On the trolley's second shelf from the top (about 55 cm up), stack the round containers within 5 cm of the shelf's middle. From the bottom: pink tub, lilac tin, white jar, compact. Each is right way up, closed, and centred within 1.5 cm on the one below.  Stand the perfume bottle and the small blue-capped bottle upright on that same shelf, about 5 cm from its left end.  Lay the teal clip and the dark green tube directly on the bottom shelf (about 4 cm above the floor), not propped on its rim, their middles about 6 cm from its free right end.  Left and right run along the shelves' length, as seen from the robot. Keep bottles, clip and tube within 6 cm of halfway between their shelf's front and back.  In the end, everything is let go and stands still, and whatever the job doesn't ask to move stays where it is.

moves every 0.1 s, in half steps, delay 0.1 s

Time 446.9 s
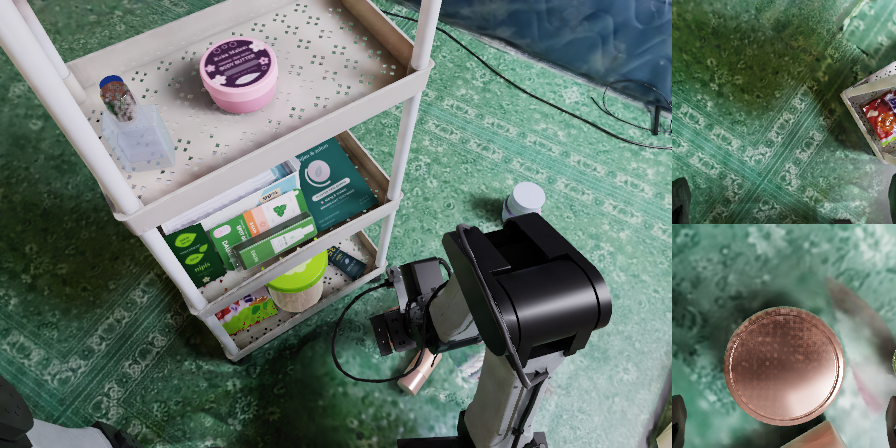C560 R533718322488595530595502531098 L392616325499589545600498506098

R502506490
R502506490
R502506490
R502504490
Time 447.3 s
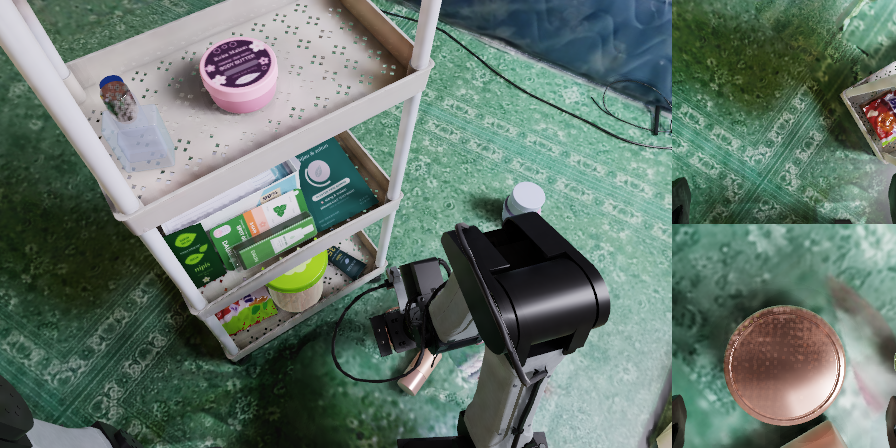C560 R533718322488595530595502531098 L392616325499589545600498506098

R502504490
R502504490
R502504490
R502504490
R502504490
R502504490
R502504490
R500502492
hold
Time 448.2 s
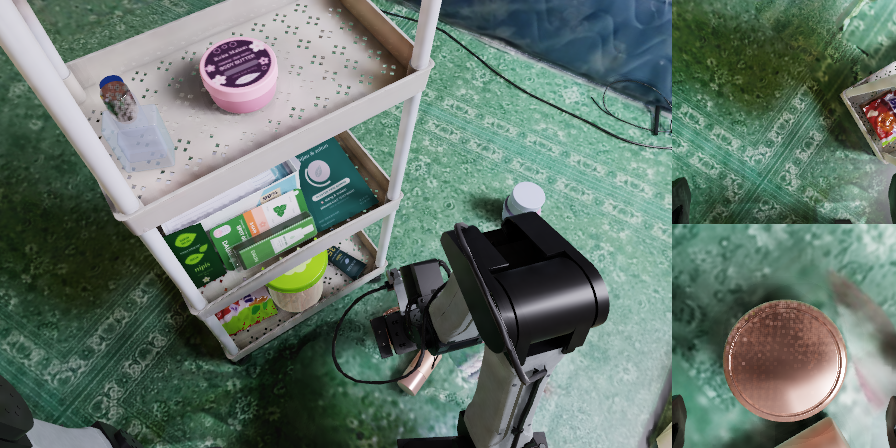C560 R533719321489595529595502531098 L392616325499589545600498506098

hold
hold
R500514502
R500526502500498502500
R500542500
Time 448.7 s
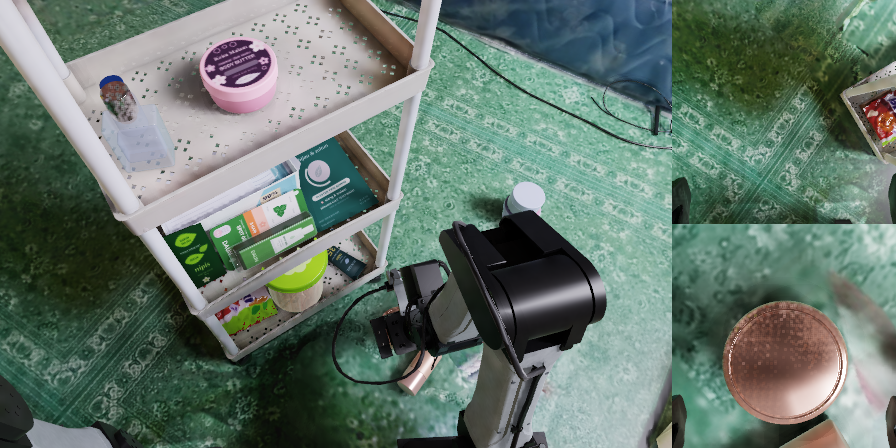C560 R533720321488595530595502532098 L392616325499589545600498506098

R500546502
R500550506496498500500
R497550514
R493542526502502500500
